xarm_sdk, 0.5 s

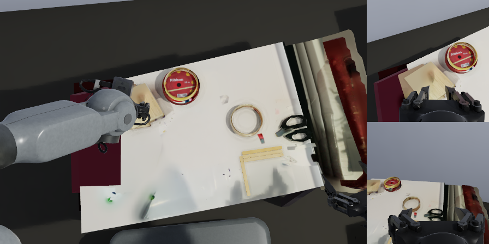R 302 -336 276, 81 20 -56, 25 -97 1, 89. L 546 108 148, 40 -13 -91, -32 -95 0, 35. Camera 118 33 1376, 29 -3 -96, -10 -99 0
right.set_servo_cartesian([301.9, -336.4, 275.6, 178.5, -56.1, 15.8])
right.set_gripper_position(850)
left.set_servo_cartesian([545.6, 107.8, 148.0, -179.9, -25.0, -18.8])
left.set_gripper_position(330)

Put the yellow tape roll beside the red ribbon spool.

left.set_servo_cartesian([587.2, 75.1, 121.2, -179.7, -24.9, -19.3])
left.set_gripper_position(320)
